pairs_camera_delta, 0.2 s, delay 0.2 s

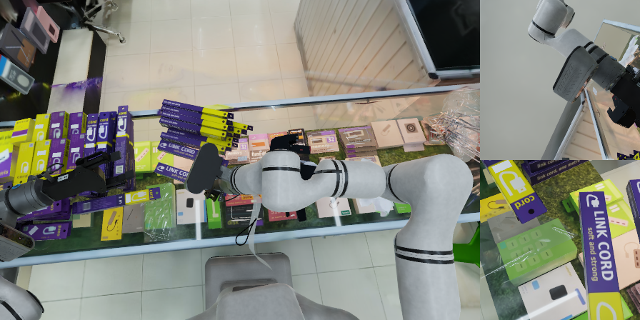R -84 67 641, -44 14 88, 31 -90 30, 24. L -242 13 473, 92 -34 19, 7 63 77, 57. Camera 660, 0 -32 -95

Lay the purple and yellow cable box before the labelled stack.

R: position x=+2 y=-4 z=-17 rotation rx=-2.8 ry=-1.0 rz=+1.7 grip=-11 | L: rotation rx=+0.0 ry=+0.0 rz=-0.1 grip=-1
